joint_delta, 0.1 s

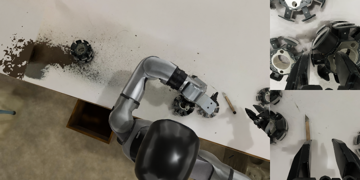R joints -30 -104 44 8 74 7 51, 273 -273 85, 48 51 -71, 73 -69 -1, 29. L joints -105 17 -76 -3 -62 78 -35, 206 -54 43, -6 -13 -99, -97 25 3, 32. Camera 19 85 818, 16 9 -98, 45 -89 -1

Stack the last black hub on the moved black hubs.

R500500500500500500500501 L499497502498499506506515
